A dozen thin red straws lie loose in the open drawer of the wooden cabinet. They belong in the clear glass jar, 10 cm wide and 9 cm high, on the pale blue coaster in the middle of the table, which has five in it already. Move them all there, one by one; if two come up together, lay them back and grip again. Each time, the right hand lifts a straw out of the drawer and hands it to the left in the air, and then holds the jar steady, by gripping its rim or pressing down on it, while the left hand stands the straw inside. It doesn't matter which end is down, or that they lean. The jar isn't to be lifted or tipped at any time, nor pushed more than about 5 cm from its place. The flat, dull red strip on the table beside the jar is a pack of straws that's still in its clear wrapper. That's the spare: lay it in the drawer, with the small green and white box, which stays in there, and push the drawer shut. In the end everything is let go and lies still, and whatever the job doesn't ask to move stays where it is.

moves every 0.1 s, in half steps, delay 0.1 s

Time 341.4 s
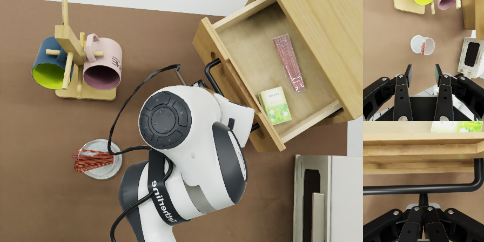C583 R538690276537591518549497413000e543621148 L417676252562579500579438501043e362613134

R577496560506494502500
R562496551504494500500
R571496557504496500500
R577496560504496500500
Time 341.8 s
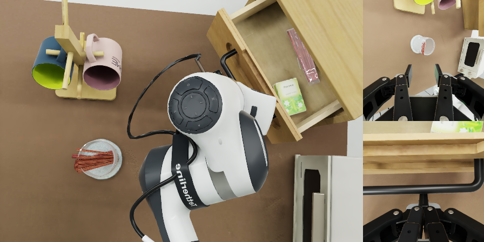C583 R545690280537591518549498413000e544622151 L417676252562579500579438501043e362613134

R562496551506496500500
R569496555506496500500
R573496558506494500500
R577496560504494500500
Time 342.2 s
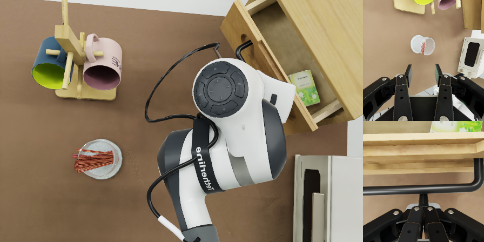C583 R553690285537591518549498413000e546624155 L417676252562579500579438501043e362613134

R581496562504494500500
R575496558506496500500
R569496555506496500500
R556496548506496500500
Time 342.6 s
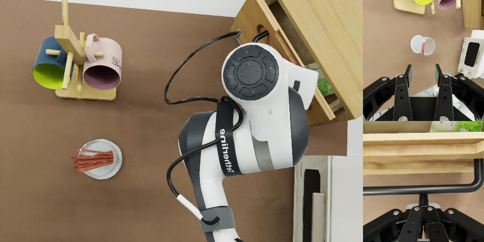C583 R562690290536591518549498413000e548627159 L417676252562579500579438501043e362613134

R550496542504494500500
R535496535504494500500
R526494528504494498500
R511488515506496498500
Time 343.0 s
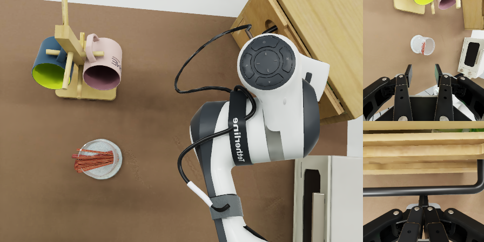C583 R566691293535592518549498413000e549630162 L417676252562579500579438501043e362613134

R496484502506496498500
R477472490506496498500
R460462479506496498500
R464466477504498496500
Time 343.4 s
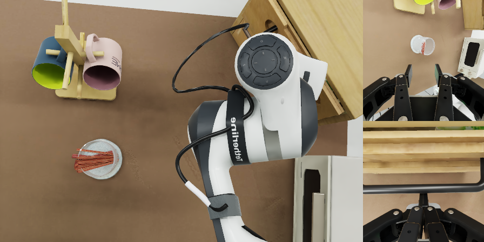C583 R563689294535592520551499414000e548629161 L417676252562579500579438501043e362613134

R463456467504500496522
R467448461502500496522
R473442460502502496540
R479438462502502496536
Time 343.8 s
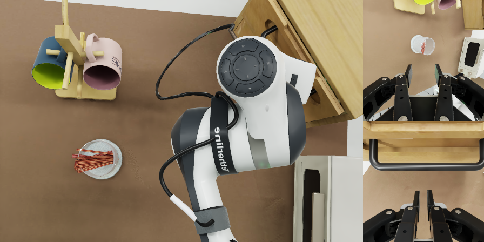C583 R556684292535591521551500414017e546628159 L417676252562579500579438501043e362613134

R490454471502502496528
R501472482502502496519
R507488489502502496506
R509496493
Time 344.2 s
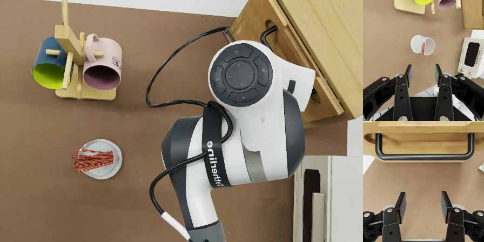C583 R553678288534592521551500414050e545626156 L417676252562579500579438501043e362613134

R509496493
R509496493
R507498493
R506500494
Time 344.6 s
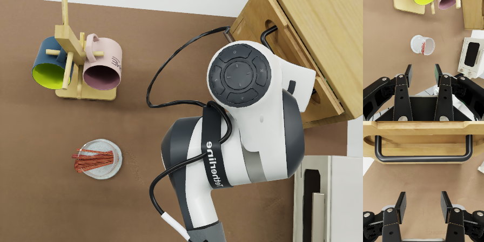C583 R554677288536591521551500414050e545626156 L417676252562579500579438501043e362613134

R504500494
R504500494
R502500494
R500500496
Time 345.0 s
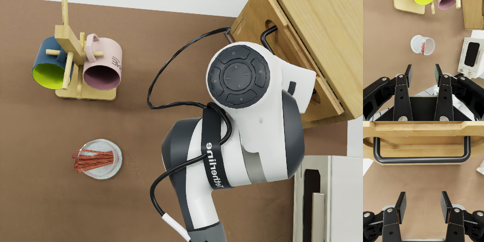C583 R554677288536591521550500414050e546625156 L417676252562579500579438501043e362613134

hold
hold
hold
R500500504
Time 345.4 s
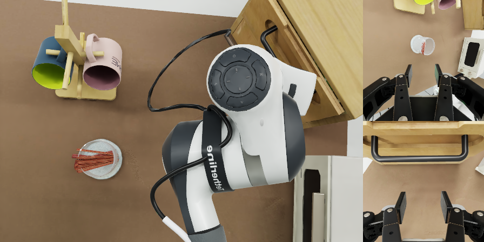C583 R554677287536591521550499414050e546625155 L417676252562579500579438501043e362613134

R500500504
R500500504
R500500504
R500500504
R500500504
R500500504
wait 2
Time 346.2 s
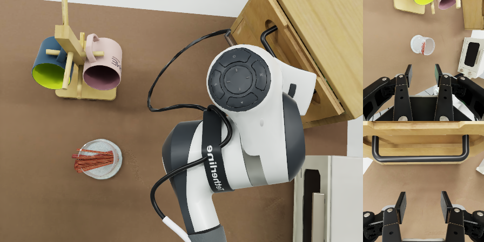C583 R554677287536591521551500414050e546625155 L417676252562579500579438501043e362613134

hold
hold
hold
hold
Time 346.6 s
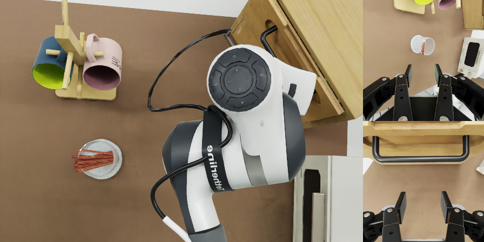C583 R554677287536591521551500414050e546625155 L417676252562579500579438501043e362613134

hold
hold
hold
hold
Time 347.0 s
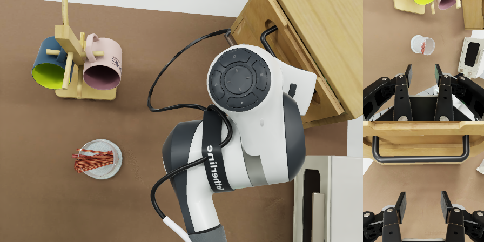C583 R554677287536591521551500414050e546625155 L417676252562579500579438501043e362613134

hold
hold
hold
hold
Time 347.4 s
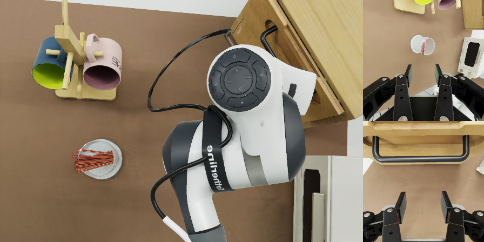C583 R554677287536591521551500414050e546625155 L417676252562579500579438501043e362613134

done
